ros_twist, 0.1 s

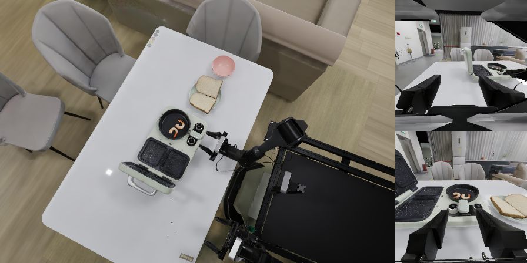R 380 -61 111, 97 -4 -22, -4 -100 2, 57. L 184 286 193, 100 -3 -3, -3 -100 -4, 83. Camera 301 187 1202, 12 -24 -96, -90 -44 0

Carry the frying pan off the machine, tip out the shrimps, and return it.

right_twist: {linear: {x: 0.082, y: -0.010, z: -0.022}, angular: {x: 0.00, y: 0.00, z: 0.00}}
right_gripper: {position: 0.056}
left_twist: {linear: {x: 0.000, y: 0.000, z: 0.000}, angular: {x: 0.00, y: 0.00, z: 0.00}}
left_gripper: {position: 0.083}
